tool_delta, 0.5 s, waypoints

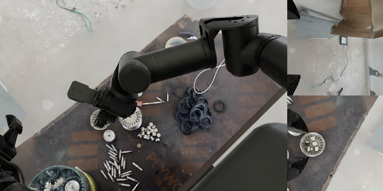R -147 860 215, -33 94 10, 30 0 95, 48. L -450 746 145, -51 57 64, 78 0 62, 105. Camera 995, 0 95 31, 100 0 0

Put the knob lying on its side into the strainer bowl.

done
